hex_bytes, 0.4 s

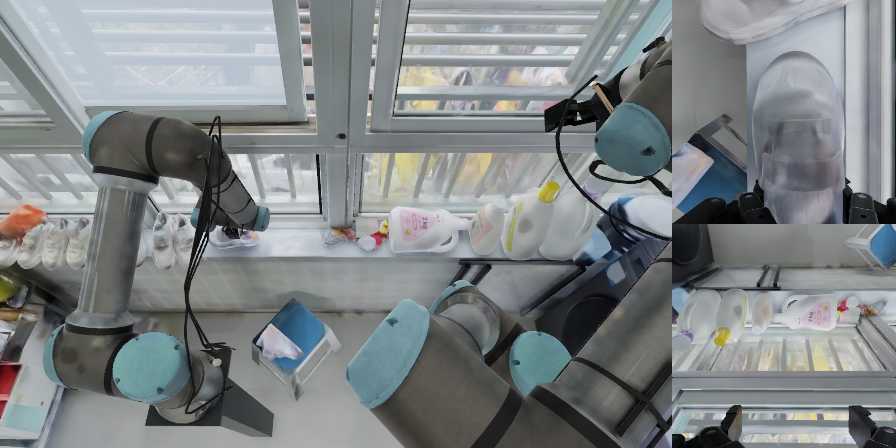R 430 503 528, 2 87 49, -100 2 2, 87. L -364 1204 735, 0 100 0, 1 0 100, 55. Camera 1919, 0 85 53, 100 0 0

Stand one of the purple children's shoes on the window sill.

8008008008008008000138028108F0800800800BF7
